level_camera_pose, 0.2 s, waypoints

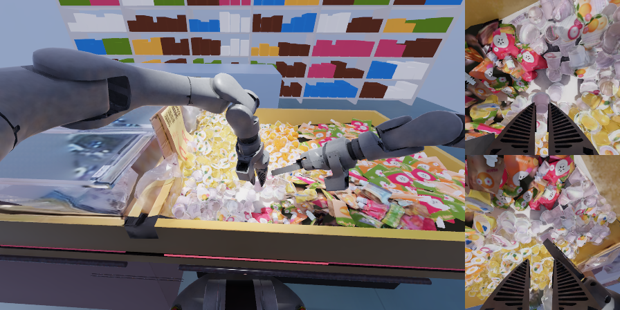R 169 414 528, -62 64 46, -74 -28 -62, 44. L 98 479 544, 22 94 26, -92 11 37, 22. Base. Camera 610, 0 55 84, 100 0 0
R542603382438564546426472438044 L525620386522594526408511537022 B500500500

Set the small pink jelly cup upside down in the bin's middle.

R546603384445571544420471448045 L527625387516594530408503539020
